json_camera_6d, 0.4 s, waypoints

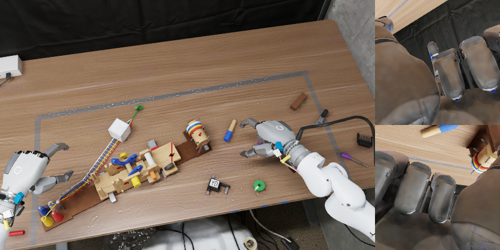R 183 50 1100, -42 30 86, -5 93 -35, 75, tips -73 -119 234, -71 -211 234, -30 -145 134, -9 -147 131, 10 -153 122. L -336 99 973, 34 -10 94, -13 -99 -6, 57, tips -68 135 226, -67 203 227, -30 153 127, -9 155 123, 10 161 115. Camera 1131, 0 -47 -88
{"right": {"position": [0.183, 0.050, 1.100], "rotation": [0.906, 0.195, 0.375, -0.054, 0.934, -0.353], "gripper": 0.075, "thumb": [-0.073, -0.119, 0.234], "index": [-0.071, -0.211, 0.234], "middle": [-0.030, -0.145, 0.134], "ring": [-0.009, -0.147, 0.131], "little": [0.010, -0.153, 0.122]}, "left": {"position": [-0.336, 0.099, 0.973], "rotation": [-0.933, 0.102, 0.346, -0.130, -0.990, -0.058], "gripper": 0.057, "thumb": [-0.068, 0.135, 0.226], "index": [-0.067, 0.203, 0.227], "middle": [-0.030, 0.153, 0.127], "ring": [-0.009, 0.155, 0.123], "little": [0.010, 0.161, 0.115]}}

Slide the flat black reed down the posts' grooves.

{"right": {"position": [0.348, 0.048, 1.115], "rotation": [0.791, 0.587, 0.175, -0.514, 0.791, -0.331], "gripper": 0.074, "thumb": [-0.073, -0.119, 0.234], "index": [-0.071, -0.211, 0.234], "middle": [-0.030, -0.145, 0.134], "ring": [-0.009, -0.147, 0.130], "little": [0.010, -0.154, 0.122]}, "left": {"position": [-0.336, 0.099, 0.973], "rotation": [-0.933, 0.101, 0.346, -0.129, -0.990, -0.059], "gripper": 0.060, "thumb": [-0.068, 0.135, 0.226], "index": [-0.066, 0.203, 0.227], "middle": [-0.030, 0.153, 0.127], "ring": [-0.009, 0.155, 0.123], "little": [0.010, 0.161, 0.115]}}
